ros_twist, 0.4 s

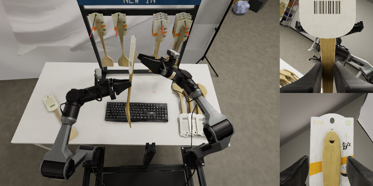R 280 11 567, 7 85 52, 84 23 -49, 49. L 219 74 484, 29 -95 6, -84 -23 50, 17. Camera -146 24 1016, 51 0 -86, 0 -100 0

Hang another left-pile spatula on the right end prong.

right_twist: {linear: {x: -0.005, y: 0.033, z: 0.010}, angular: {x: 0.00, y: 0.00, z: -0.01}}
right_gripper: {position: 0.050}
left_twist: {linear: {x: 0.000, y: 0.000, z: 0.000}, angular: {x: 0.00, y: 0.00, z: 0.00}}
left_gripper: {position: 0.000}
